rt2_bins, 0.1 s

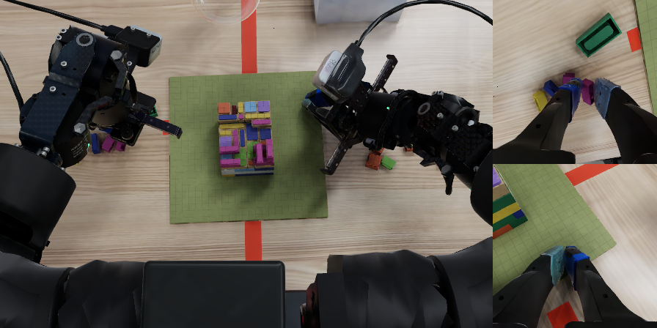R 318 -78 13, 42 67 -62, 85 -53 0, 0. L 282 152 27, 1 0 -100, -41 -91 0, 12. Camera -15 -2 849, 29 1 -96, -3 -100 -1

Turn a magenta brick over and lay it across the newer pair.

0 128 128 128 128 128 128 255 123 126 128 127 129 149 255
